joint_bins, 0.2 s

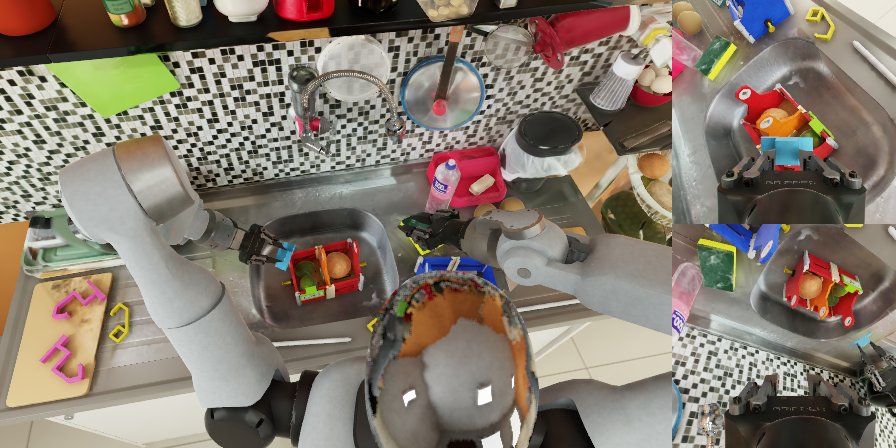R joints -92 -42 81 136 -41 24 -20, 386 -9 397, 52 55 -65, -74 67 -3, 34. L joints 92 70 2 -118 -42 -47 -2, 378 273 218, 25 -52 -81, -87 25 -43, 28. Camera -108 80 1127, 54 7 -84, 12 -99 0

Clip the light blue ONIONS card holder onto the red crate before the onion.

116 133 128 132 55 118 156 89 112 110 113 120 94 130 171 39
